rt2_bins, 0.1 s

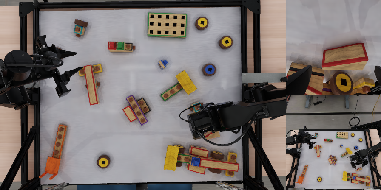R -146 -280 53, -49 -13 -86, 24 -97 0, 78. L 113 202 203, 32 -73 -60, 91 40 0, 45. Camera 0 -11 858, 0 0 -100, -1 -100 0

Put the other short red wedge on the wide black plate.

0 126 127 124 128 128 128 2 128 128 128 128 128 128 110
